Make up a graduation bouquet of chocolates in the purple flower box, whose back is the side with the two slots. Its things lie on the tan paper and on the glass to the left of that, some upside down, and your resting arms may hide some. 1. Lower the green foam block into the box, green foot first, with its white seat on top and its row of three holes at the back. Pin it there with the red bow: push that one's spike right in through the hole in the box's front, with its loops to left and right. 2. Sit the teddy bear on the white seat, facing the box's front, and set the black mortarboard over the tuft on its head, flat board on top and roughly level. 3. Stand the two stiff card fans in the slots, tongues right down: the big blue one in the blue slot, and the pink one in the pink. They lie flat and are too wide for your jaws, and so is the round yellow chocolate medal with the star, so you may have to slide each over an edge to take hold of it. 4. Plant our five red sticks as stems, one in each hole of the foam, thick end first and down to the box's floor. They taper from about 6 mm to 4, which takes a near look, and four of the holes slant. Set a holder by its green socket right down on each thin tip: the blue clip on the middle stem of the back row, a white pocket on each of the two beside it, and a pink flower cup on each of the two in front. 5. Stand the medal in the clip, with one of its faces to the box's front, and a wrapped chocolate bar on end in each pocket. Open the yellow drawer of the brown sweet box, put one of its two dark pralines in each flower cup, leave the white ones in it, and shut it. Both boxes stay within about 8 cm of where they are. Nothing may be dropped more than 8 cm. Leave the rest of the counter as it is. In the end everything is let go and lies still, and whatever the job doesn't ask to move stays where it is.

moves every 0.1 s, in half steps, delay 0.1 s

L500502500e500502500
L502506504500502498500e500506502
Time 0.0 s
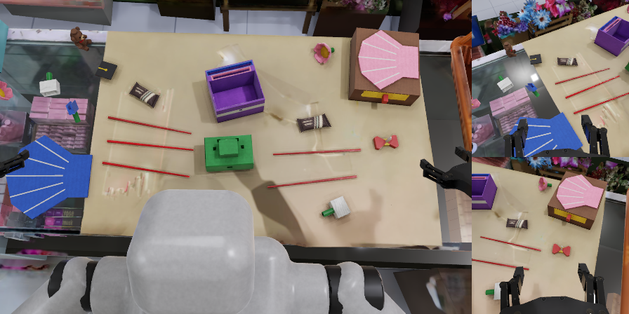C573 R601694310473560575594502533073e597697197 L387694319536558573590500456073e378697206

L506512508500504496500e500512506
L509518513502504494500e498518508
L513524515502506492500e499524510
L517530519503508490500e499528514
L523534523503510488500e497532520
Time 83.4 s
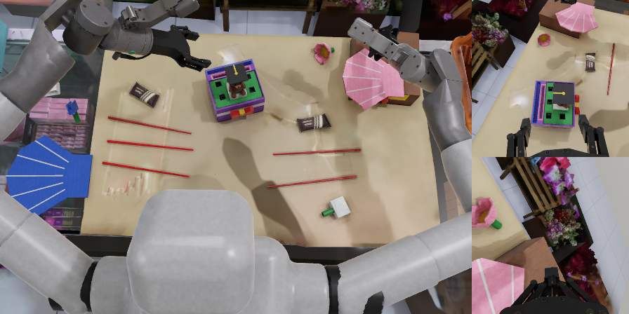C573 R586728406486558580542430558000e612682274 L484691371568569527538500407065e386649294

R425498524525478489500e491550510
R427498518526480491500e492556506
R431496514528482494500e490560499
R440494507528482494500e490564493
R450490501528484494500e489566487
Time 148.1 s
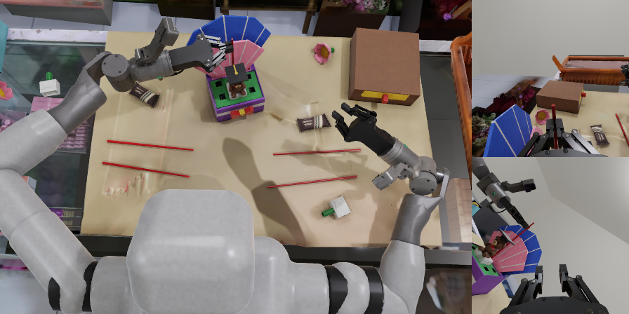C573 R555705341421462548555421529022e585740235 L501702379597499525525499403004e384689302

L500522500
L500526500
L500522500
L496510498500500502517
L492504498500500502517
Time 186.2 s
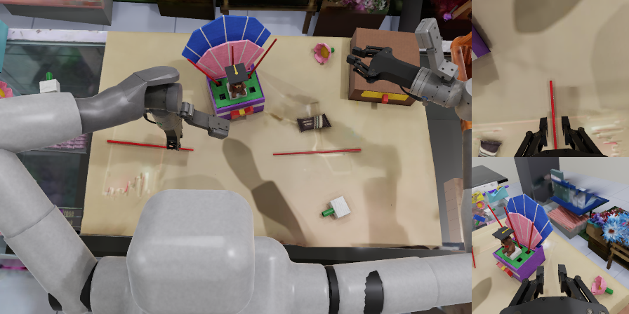C573 R562695370419523555558509581019e616695255 L464745337500600500488500401020e403643303

hold
hold
L500512500
L502524500
L502532498
L502534498
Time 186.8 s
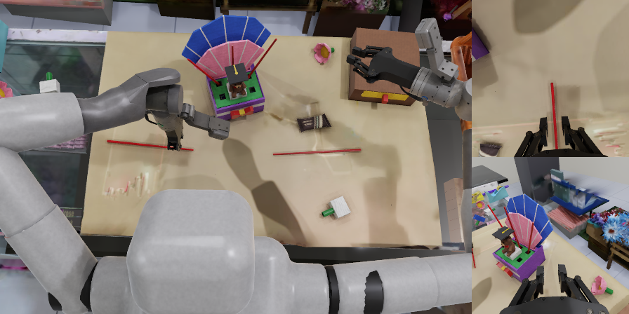C573 R562695370419523555558509581019e616695255 L464748338500600500488500401020e403645304

L502532498
L502532498
L500532498
L500532498
L500528498
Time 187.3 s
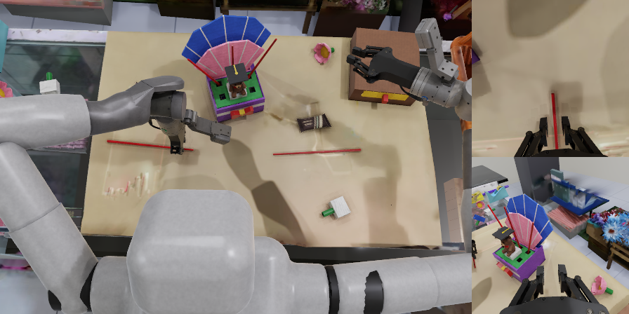C573 R562695370419523555558509581019e616695255 L465756338500600500488500401020e404649307

L500526498
L500526498
L500520498500500500489
L500514498500500500489
L500508498500500500484
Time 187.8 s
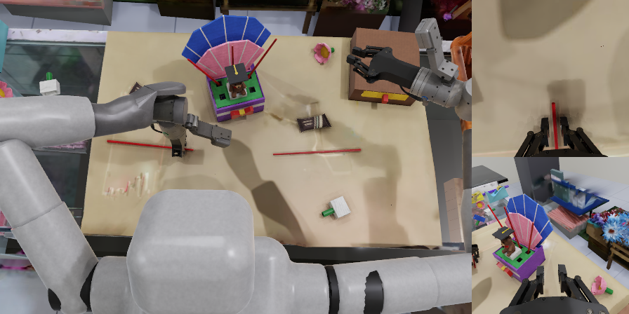C573 R562695370419523555558509581019e616695255 L465761338500600500488500401010e404652309

L500504498498500500491
hold
hold
hold
L502482500
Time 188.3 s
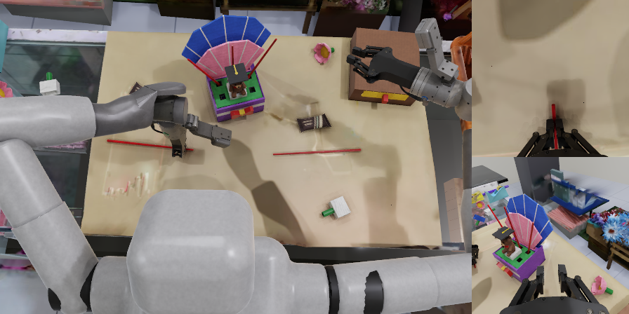C573 R562695370419523555558509581019e616695255 L465761338500600500488500401004e404652309

L504462502500500498497
L534440530507500482497e479488483
L563430549512500469497
L546454539509498478497
L515482515502498492497
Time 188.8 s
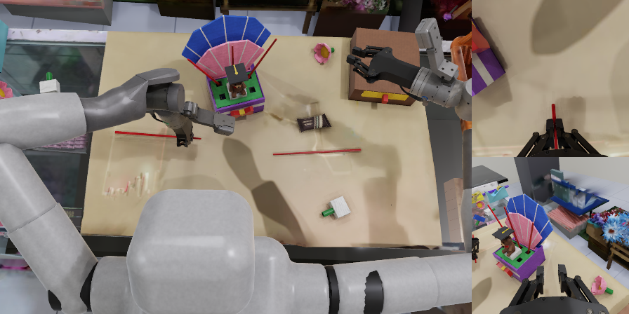C573 R562695370419523555558509581019e616695255 L473750344514599504488505401004e401650307

hold
hold
hold
hold
L534480498505506488497e496498496
L613420486512518459497e483494485
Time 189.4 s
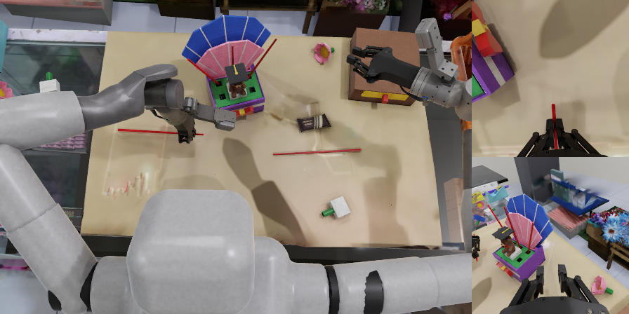C573 R562695370419523555558509581019e616695255 L475748344517598504488506401004e399650305

L690338464522530427497e467490472
L713272441529534411497e460488466
L678262423528530417497e462490466
L608326436519520443497e473494475
L540422468509510476497e487498487
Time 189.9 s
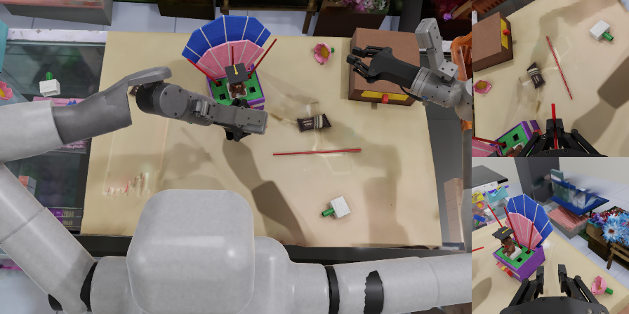C573 R562695370419523555558509581019e616695255 L518702330574566509478537409004e393648300

L506484492502502496497
hold
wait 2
L506498500500500496497e498508504
L519492511501500484497e493528514
L533486528502498468497e487556523
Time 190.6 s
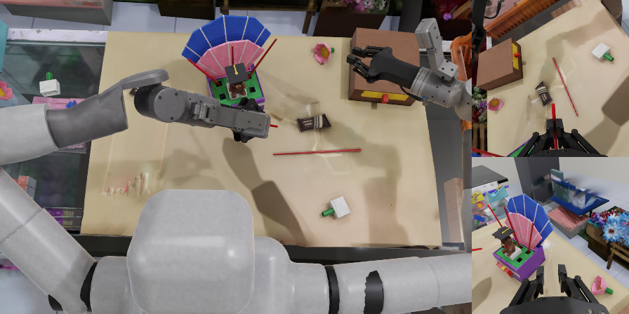C573 R562695370419523555558509581019e616695255 L520699330578561510480540410004e391652300

L538480542500494458497e483582527
L531478556499490452497e481598525
L519476565497484448497e479606517
L500482570495480450497e478602507
L486488565494480456497e480592497
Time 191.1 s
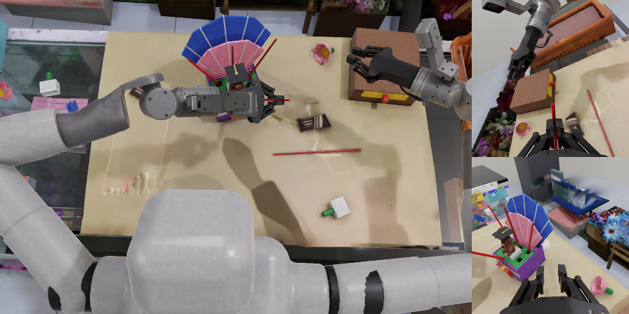C573 R562695370419523555558509581019e616695255 L527692344595524519507544410004e387671304

L481496557496482466497e484572493
L484500537497486480497e490546493
L491502516498494492497e496520496
hold
hold
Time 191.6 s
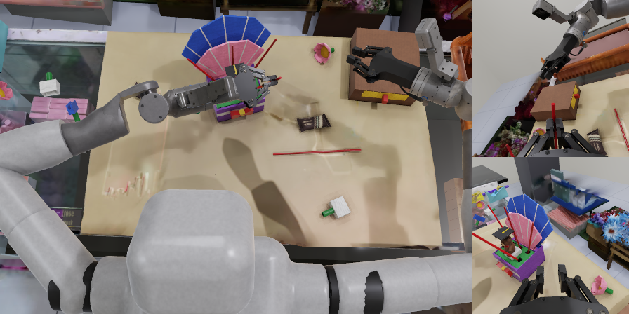C573 R562695370419523555558509581019e616695255 L524691352596508528522540411004e385683304

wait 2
L500502502
L500504502
L498506504
L500508504
L500508504
